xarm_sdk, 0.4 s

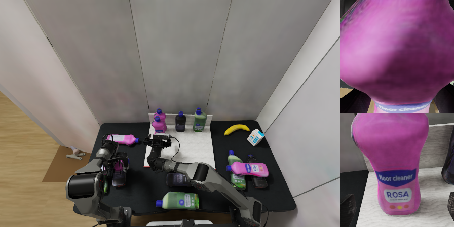R 426 118 120, 92 -6 -38, -8 -100 -5, 99. L 241 394 100, -5 32 -95, -97 -24 -3, 65. Camera -115 41 975, 65 0 -76, -2 -100 -2
right.set_servo_cartesian([425.6, 117.7, 119.9, -172.4, -67.2, -11.8])
right.set_gripper_position(845)
left.set_servo_cartesian([241.4, 393.8, 100.2, -178.2, 18.6, -75.3])
left.set_gripper_position(552)

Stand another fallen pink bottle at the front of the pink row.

right.set_servo_cartesian([352.8, 74.1, 123.7, -159.7, -32.8, -34.8])
right.set_gripper_position(850)
left.set_servo_cartesian([286.3, 311.9, 155.3, -167.8, -7.6, -57.3])
left.set_gripper_position(210)
